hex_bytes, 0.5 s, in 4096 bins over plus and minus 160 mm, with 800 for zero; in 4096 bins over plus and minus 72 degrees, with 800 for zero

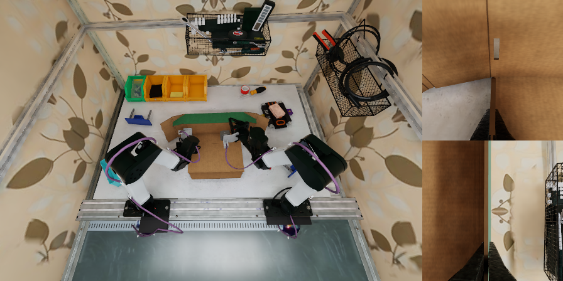R 68 669 478, -51 7 86, 0 -100 8, 3. L -149 816 454, -4 58 82, 100 2 3, 3. Camera 840, -3 87 49, 100 4 0

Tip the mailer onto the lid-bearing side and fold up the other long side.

8277E67C47D88097EFFFF801803802800800800FFF
